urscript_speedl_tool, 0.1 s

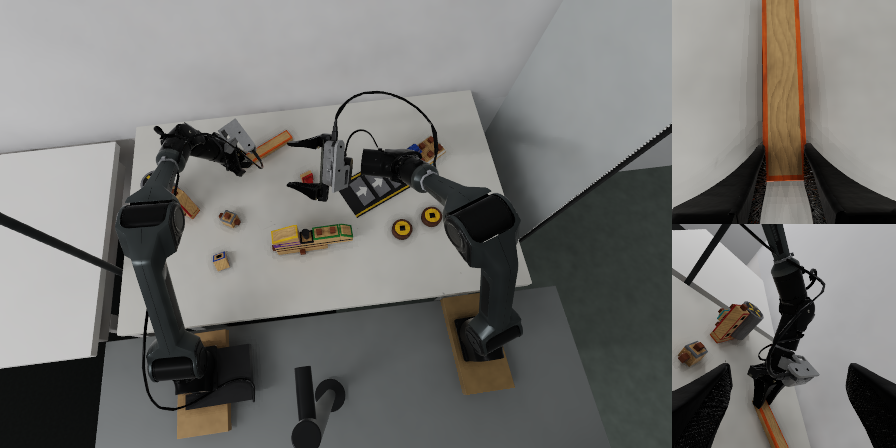R -104 703 419, -98 7 17, 8 -69 72, 88. L -272 888 546, 41 87 29, 58 0 -81, 31. Camera 908, -2 93 37, 100 2 0

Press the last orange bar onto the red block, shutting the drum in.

speedl(in_tool([0.000, 0.000, 0.000, 0.00, 0.00, 0.00]), a=5) # right
rq_move(16) # right
speedl(in_tool([0.046, 0.023, -0.125, 0.02, -0.11, -0.29]), a=5) # left
rq_move(255) # left
